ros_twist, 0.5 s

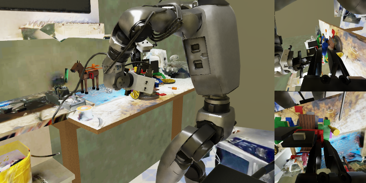R 243 79 131, -12 1 -99, 23 97 -2, 5. L 138 152 105, 11 -97 -24, 7 24 -97, 12. Camera -363 749 302, 64 -71 -29, -74 -67 0

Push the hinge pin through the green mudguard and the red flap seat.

right_twist: {linear: {x: 0.000, y: 0.001, z: -0.012}, angular: {x: 0.00, y: 0.00, z: 0.00}}
right_gripper: {position: 0.000}
left_twist: {linear: {x: 0.000, y: 0.000, z: 0.000}, angular: {x: 0.00, y: 0.00, z: 0.00}}
left_gripper: {position: 0.000}
